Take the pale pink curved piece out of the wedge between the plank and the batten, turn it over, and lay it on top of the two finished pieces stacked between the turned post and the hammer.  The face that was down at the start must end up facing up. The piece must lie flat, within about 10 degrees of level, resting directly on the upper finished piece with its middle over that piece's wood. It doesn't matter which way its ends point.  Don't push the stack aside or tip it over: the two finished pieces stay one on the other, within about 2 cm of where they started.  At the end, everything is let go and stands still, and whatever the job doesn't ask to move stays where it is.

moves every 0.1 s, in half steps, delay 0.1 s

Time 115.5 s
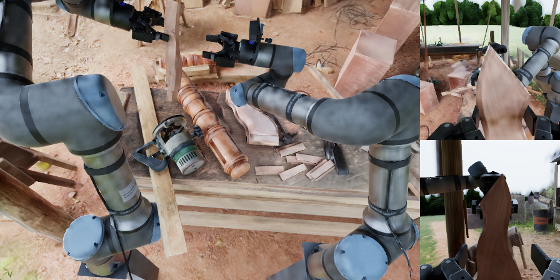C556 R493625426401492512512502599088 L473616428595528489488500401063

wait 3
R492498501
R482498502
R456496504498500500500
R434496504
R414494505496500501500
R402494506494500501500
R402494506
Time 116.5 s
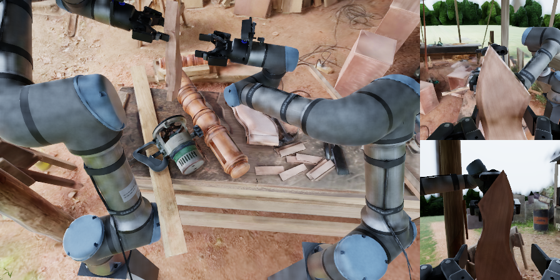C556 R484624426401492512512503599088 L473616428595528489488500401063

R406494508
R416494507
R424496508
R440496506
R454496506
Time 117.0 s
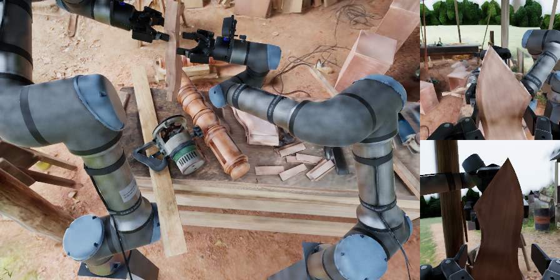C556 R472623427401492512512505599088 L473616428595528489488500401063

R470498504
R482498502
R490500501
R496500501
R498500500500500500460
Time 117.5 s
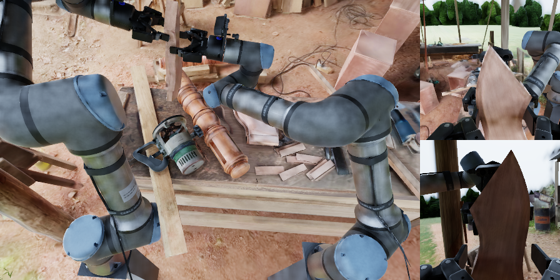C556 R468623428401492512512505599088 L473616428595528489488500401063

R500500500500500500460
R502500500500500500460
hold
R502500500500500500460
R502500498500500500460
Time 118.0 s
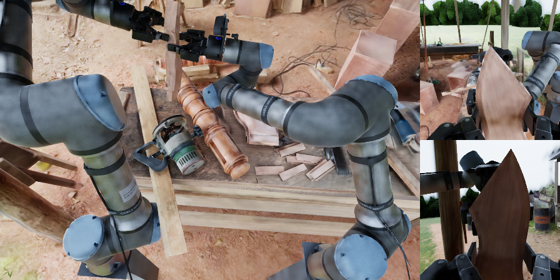C556 R467623428401492513512505599066 L473616428595528489488500401063

R502500498500500500460
R502500498500500500460
hold
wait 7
L500500502500500500524
L498500502500500500524
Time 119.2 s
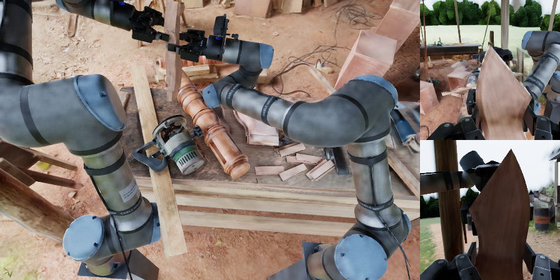C556 R467623428401492513512505599066 L473616428595528489488500401063

L498500502500500500524
L498500500500500500524
L498502500500500500518
hold
R512498498 L490500501
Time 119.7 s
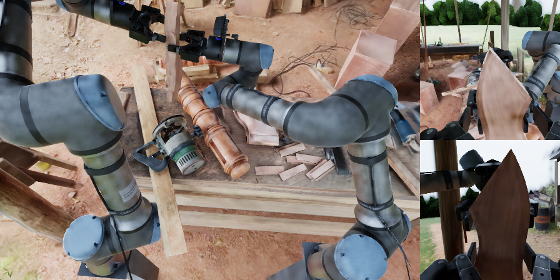C556 R467623428401492513512506599066 L473616428595528489488500401087

R520498497 L482498502
R548500494500502500490 L460490505
R571502491500504500490 L438486508
R601506487499516496490 L413478511
R621510485499524492490 L395474513
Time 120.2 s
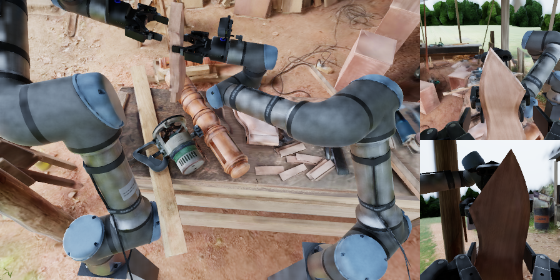C556 R473624427401493514513506599066 L468614429595528489488501401087

R637514481498540484490 L389472514
R647518479497554480490 L391472512
R650522477497564474490 L408478510
R654526476494570472490 L428482507
R656528474494572470490 L452490504
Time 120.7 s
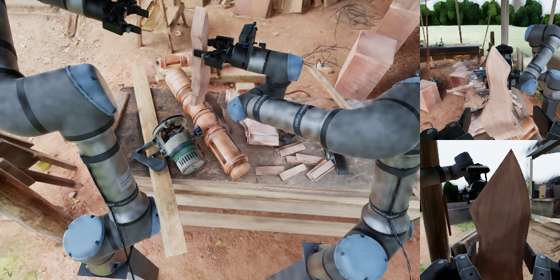C556 R492626425406500534534505594066 L454610431595528489488501401087

R658528474494574470490 L470496504
R660528474494574469490 L484500502
R660528474494574469490 L490502501
R660526472494576469490 L494502501
R660526472494576469490 L496502501
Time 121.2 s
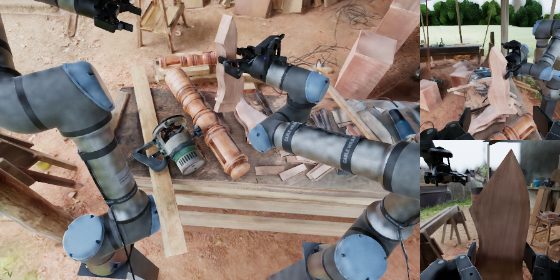C556 R517630421430517570570499571066 L449609431595528489488501401087

R660526472494576469490
R662524471494576470490
R648532477492568471490
R635540481492562473490
R602562495487546475490
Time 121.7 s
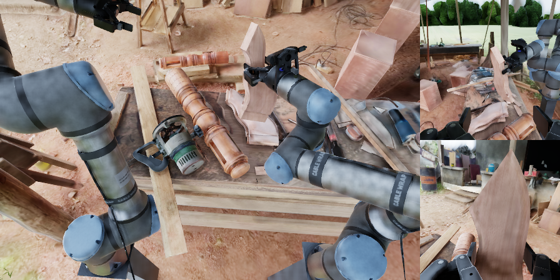C556 R540635417465528589591488540066 L449609431595528489488500401087

R572580509483532480490
R537602523478514483490
R511618535474502487490
R496626545470496488490
R484626550468492490490
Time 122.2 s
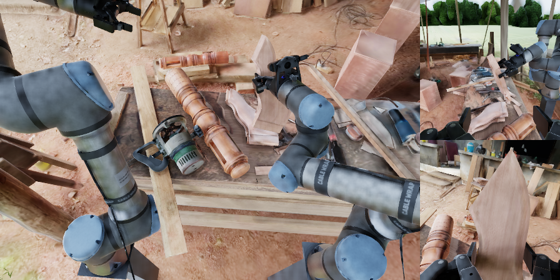C556 R548647419478539589594483531066 L449609431595528489488500401087

R481616555467492492490
R479608559465494492490
R478602565461496491490
R479600571458498489490
R476602578452498486490
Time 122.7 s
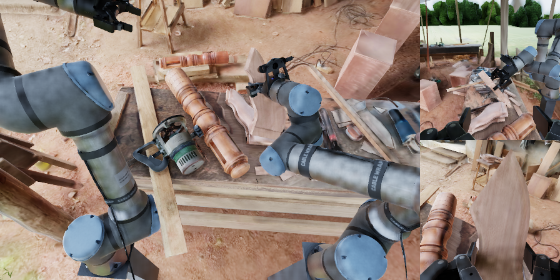C556 R545666428477557579591484538066 L449609431595528489488500401087

R476606584446500485490
R475614588439500484490
R477618588435500482490
R478626583433500480490
R482632577431500481490
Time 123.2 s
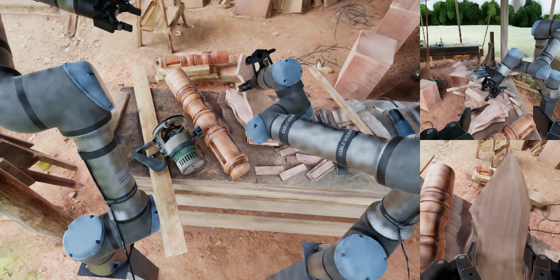C556 R541680439482577561590488542066 L449609431595528489488500401087

R484636567429500479490
R487638558429502479490
R490632546431502481490
R493626537435502480490
R495610525443500483490
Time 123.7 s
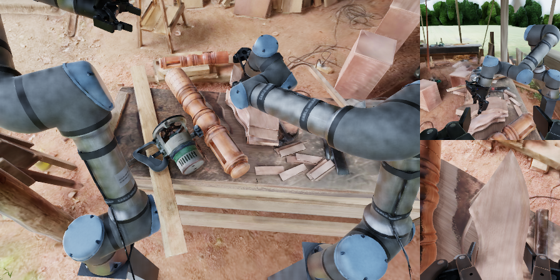C556 R538700449492595529589494545066 L449609431595528489488500401087

R496596517450500486490
R499576510462500489490
R501560506471500492490
R501544504479500495490
R500532502485500496490
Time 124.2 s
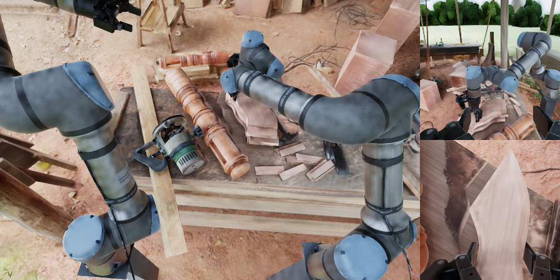C556 R538714452499600505589499546066 L449609431595528489488500401087

R500520502492500497490
R500512502
R502508502
R502506502
R502504500
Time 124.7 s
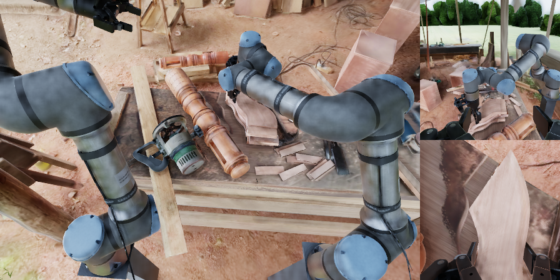C556 R538717452500600501589499546066 L449609431595528489488500401087

hold
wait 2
R502502500498500500516
R502502500498500500516
R502502500498500500516
R500502502500502500516
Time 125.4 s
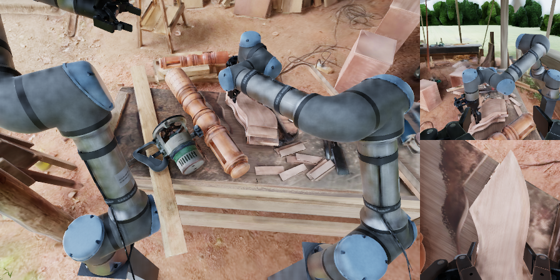C556 R538717452500600500589500546066 L449609431595528489488500401087

R500492502500502500516
R500484502
R500460500
R500438500
R501412494
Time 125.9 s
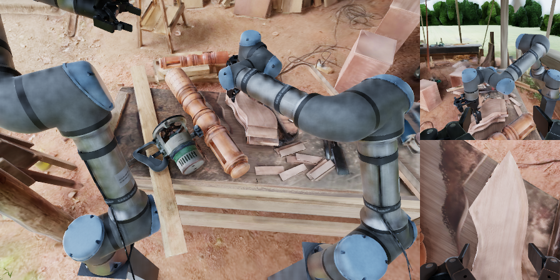C556 R538715452500600500589500546081 L449609431595528489488500401087

R504394485
R510378468
R514366454
R517362443500500500506
R520362437500500500506
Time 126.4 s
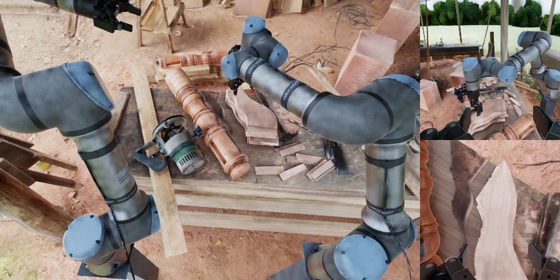C556 R539700449500600500589500545081 L449609431595528489488500401087

R519384443500500500507
R516406454502500500507
R510438466
R505462479
R502480488
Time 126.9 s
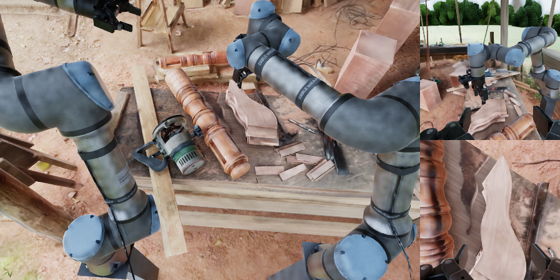C556 R542683441500600500589500545087 L449609431595528489488500401087

R501488494
R501494496
R500496498
hold
hold
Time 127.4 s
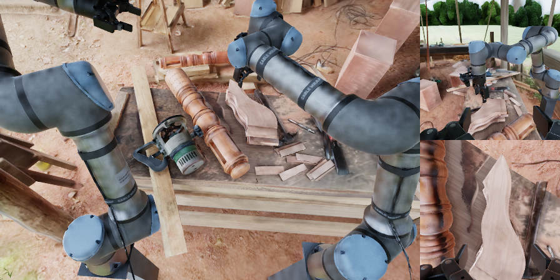C556 R542682440500600501589499545087 L449609431595528489488500401087

hold
hold
hold
hold
hold
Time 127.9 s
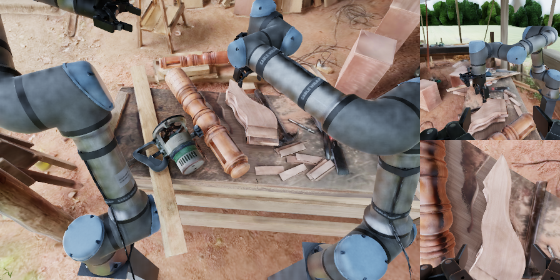C556 R542682440500600501589499545087 L449609431595528489488500401087

hold
hold
hold
hold
hold
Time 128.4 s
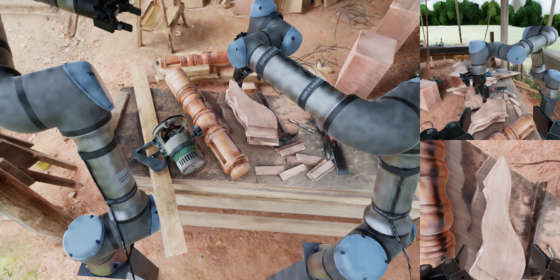C556 R542682440500600501589499545087 L449609431595528489488500401087

done
